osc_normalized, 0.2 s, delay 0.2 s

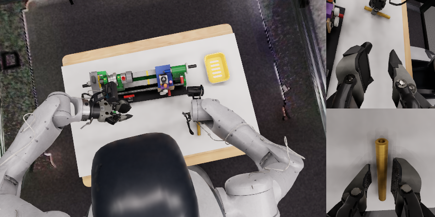R 280 -233 12, 1 -1 -100, -14 -99 0, 27. L 329 41 224, -17 -88 -44, -92 -2 38, 20. Camera 155 -49 1361, 14 -3 -99, -20 -98 0

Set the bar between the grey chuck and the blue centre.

[0.007, -0.002, 0.010, 0.000, 0.000, 0.000, 1.00, 0.000, 0.000, 0.000, 0.000, 0.000, 0.000, 0.68]
